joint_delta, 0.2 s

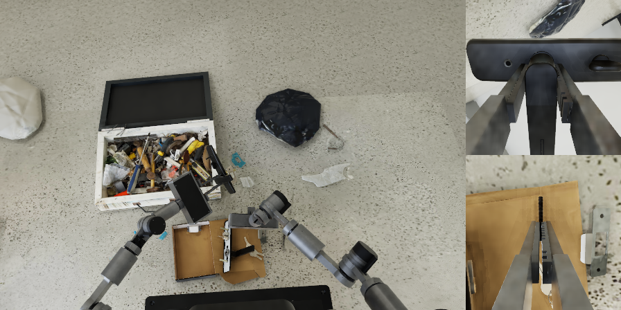R joints 141 -101 -141 -42 28 73 45, 438 -52 43, 22 10 -97, -6 -99 -11, 2. L joints -102 -91 125 -76 -57 22 -94, 563 40 191, 59 -75 -30, 77 40 50, 22. Camera 15 8 1428, 46 -1 -89, -5 -100 -1

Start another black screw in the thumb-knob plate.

R500500500500500500500498 L498498498502503505430478
